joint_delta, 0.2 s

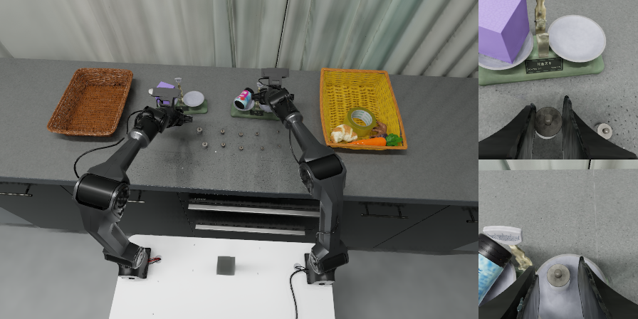R joints 20 120 -106 -19 35 32, 559 -132 103, 74 5 -68, 5 -100 -2, 29. L joints -14 99 -76 12 29 -21, 459 197 96, 70 -5 -71, -7 -100 0, 23. Camera -174 -18 882, 51 -1 -86, 2 -100 2

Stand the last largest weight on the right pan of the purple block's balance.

R518368694456433542499 L421596261639694278495
